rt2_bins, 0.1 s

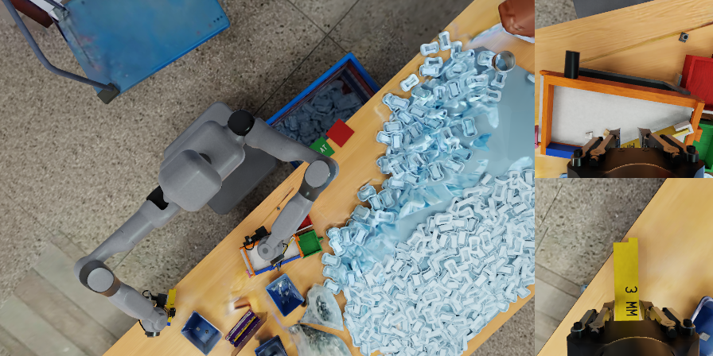R 335 -611 55, 12 -15 -98, 79 61 0, 32. L 453 -60 134, 19 -7 -98, 18 98 -4, 22. Camera 153 167 2011, 3 -2 -100, 69 72 1

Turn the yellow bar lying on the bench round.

0 126 130 129 121 131 155 255 122 148 127 128 131 139 186
